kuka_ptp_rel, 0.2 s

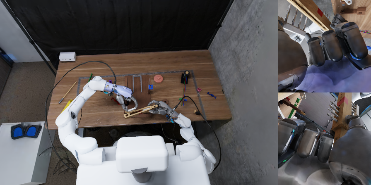R joints -66 -35 -20 -78 36 52 43, 370 -82 185, -28 96 2, -96 -28 1, 26, tips -60 -148 236, -58 -183 236, -27 -148 136, -6 -149 133, 15 -156 127. L joints 7 47 61 -79 -31 -61 -66, 349 46 251, -64 -25 -72, 35 -94 2, 49, tips -58 144 230, -59 205 231, -23 156 128, -4 159 124, 14 165 116. Camera -113 17 1304, 48 -2 -87, -4 -100 0

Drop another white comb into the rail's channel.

R: GRIP(0.0)
L: PTP_REL {A1 -2.62, A2 -0.59, A3 4.95, A4 1.93, A5 -1.61, A6 -2.25, A7 1.52}
L: GRIP(3.5)
